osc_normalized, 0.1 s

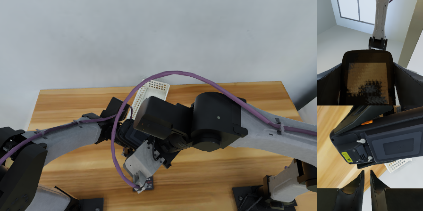R 150 29 247, 18 35 -92, 69 63 37, 8. L 133 41 198, -49 -86 -12, 87 -49 -2, 75. Camera -47 72 742, 52 -7 -85, -8 -100 4

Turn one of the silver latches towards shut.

[-0.004, 0.002, -0.004, 0.000, 0.000, 0.000, 0.82, 0.004, -0.003, 0.004, 0.000, 0.000, 0.000, 0.22]
